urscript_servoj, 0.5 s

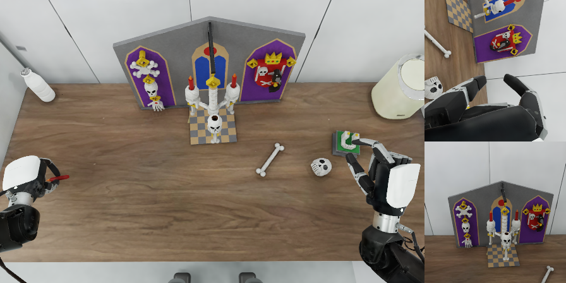R joints -1 -66 39 -30 -6 24 -64, 396 -321 248, 83 42 -37, 44 -11 89, 26, tips -9 131 178, -6 178 172, -12 129 110, -34 125 105, -51 127 109. L joints -81 75 -144 -19 -54 25 59, 391 453 50, 10 -25 -96, 99 15 7, 8, tips 50 142 167, 46 172 161, 41 131 105, 62 128 97, 78 128 96. Camera 149 0 849, 41 0 -91, -1 -100 0
servoj([-0.0217, -1.1467, 0.6721, -0.5251, -0.1076, 0.4237, -1.1172]) # right
rq_move(190) # right
set_thumb([-0.009, 0.131, 0.178]) # right
set_index([-0.006, 0.178, 0.172]) # right
set_middle([-0.012, 0.129, 0.110]) # right
set_ring([-0.034, 0.125, 0.105]) # right
set_little([-0.051, 0.127, 0.109]) # right
servoj([-1.4223, 1.3138, -2.5062, -0.3389, -0.9419, 0.4291, 1.0328]) # left
rq_move(234) # left
set_thumb([0.050, 0.142, 0.167]) # left
set_index([0.046, 0.172, 0.161]) # left
set_middle([0.041, 0.131, 0.105]) # left
set_ring([0.062, 0.128, 0.097]) # left
set_little([0.078, 0.128, 0.096]) # left

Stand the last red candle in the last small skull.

rq_move(174) # right
set_thumb([-0.009, 0.132, 0.178]) # right
servoj([-1.4225, 1.2642, -2.4120, -0.3096, -0.7376, 0.3997, 0.9932]) # left
rq_move(255) # left
